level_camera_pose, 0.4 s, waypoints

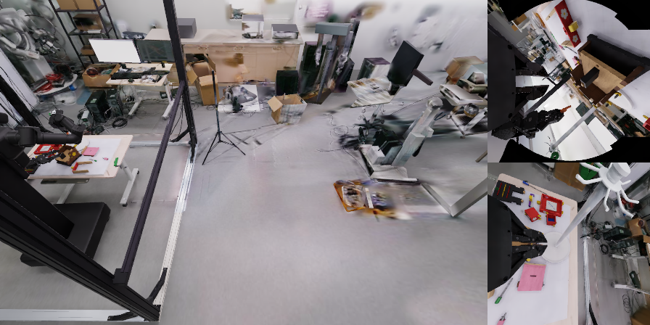R -1675 1448 1711, -28 86 44, 96 24 14, 7. L -1685 1525 1498, 63 13 77, -51 -67 54, 24. Camera 1713, 0 74 67, 100 0 0
R081862678472586544596524514007 L079881624563513577449433554024

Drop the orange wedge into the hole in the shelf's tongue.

R076884675502596529597505478000 L093884641572514567481410540024
